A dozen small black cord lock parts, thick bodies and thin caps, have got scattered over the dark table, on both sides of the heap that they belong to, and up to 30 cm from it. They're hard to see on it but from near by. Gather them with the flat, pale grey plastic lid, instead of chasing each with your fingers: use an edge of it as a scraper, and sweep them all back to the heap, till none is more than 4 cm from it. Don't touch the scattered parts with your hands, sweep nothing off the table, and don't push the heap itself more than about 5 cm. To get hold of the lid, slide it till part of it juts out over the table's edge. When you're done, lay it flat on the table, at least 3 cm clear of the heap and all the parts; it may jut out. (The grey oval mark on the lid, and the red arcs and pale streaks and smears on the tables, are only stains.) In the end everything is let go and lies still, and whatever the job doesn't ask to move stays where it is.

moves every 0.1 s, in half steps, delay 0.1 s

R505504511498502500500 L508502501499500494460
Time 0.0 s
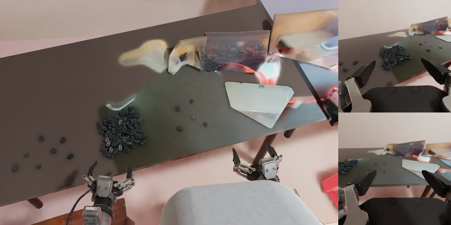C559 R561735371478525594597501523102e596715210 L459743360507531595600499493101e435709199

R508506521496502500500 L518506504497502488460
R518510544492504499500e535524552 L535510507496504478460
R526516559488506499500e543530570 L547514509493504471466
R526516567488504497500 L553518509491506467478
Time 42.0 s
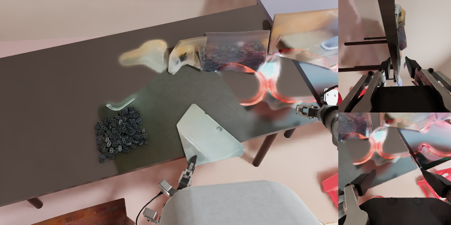C559 R620740405508577563599500487102e657653280 L524768372540500592500400499036e427726261

L477500466
L472502457
L476498459
L479498464e490494453
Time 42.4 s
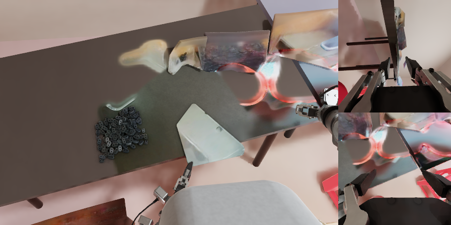C559 R620740405508577563599500487102e657653280 L520769366539500592500400500036e425725255

L490498479e502500458
L490502483
L489498485
L490498483
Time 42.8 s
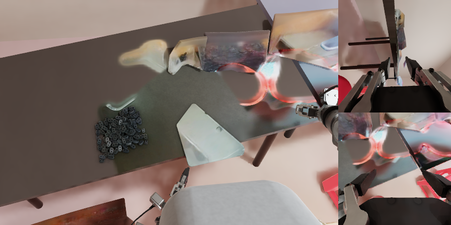C559 R620740405508577563599500487102e657653280 L517769361539500592500400500036e424724248

L491498485e501498472
L493496487e505500468
L491500487
L491498487
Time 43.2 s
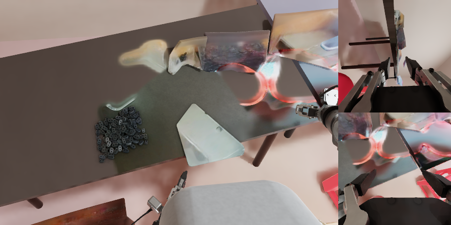C559 R620740405508577563599500487102e657653280 L516769358539500592500400500036e423724244

L495498489
L499498494
Le505502488
Le505502488
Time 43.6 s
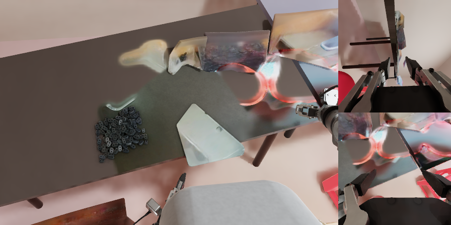C559 R620740405508577563599500487102e657653280 L515769357539500592500400500036e423723243

hold
hold
hold
hold
hold
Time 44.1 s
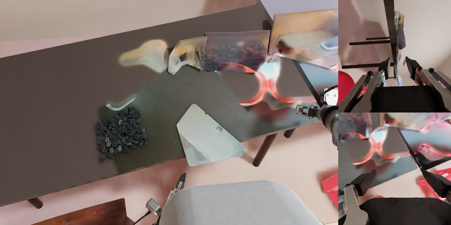C559 R620740405508577563599500487102e657653280 L515769357539500592500400500036e423723241

hold
hold
hold
hold
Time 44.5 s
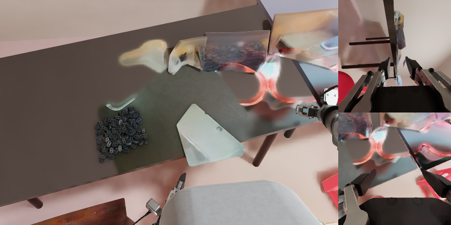C559 R620740405508577563599500487102e657653280 L515768357539500592500400500036e423723241

hold
hold
hold
hold
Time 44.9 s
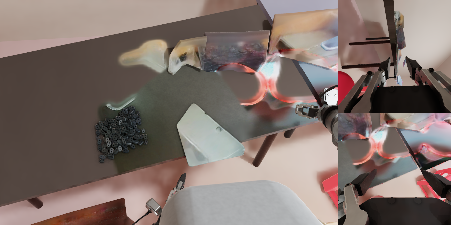C559 R620740405508577563599500487102e657653280 L515768357539500592500400500036e423723241

done
